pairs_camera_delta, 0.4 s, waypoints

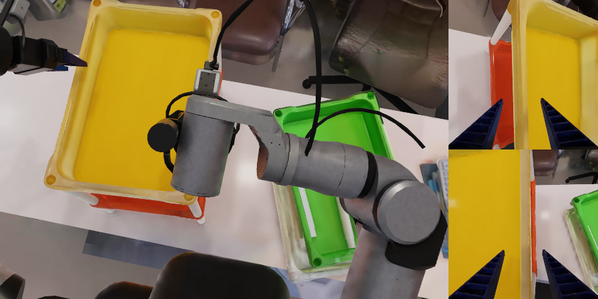R -48 -47 752, -8 -21 98, 98 15 12, 59. L -323 -180 797, 48 -9 87, 87 -4 -49, 59. Camera 1123, 0 -30 -95

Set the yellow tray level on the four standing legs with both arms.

R: position x=+3 y=+8 z=-20 rotation rx=-0.1 ry=+0.5 rz=+0.2 grip=+1 | L: position x=-8 y=+7 z=-18 rotation rx=-0.2 ry=-0.5 rz=+0.2 grip=+1
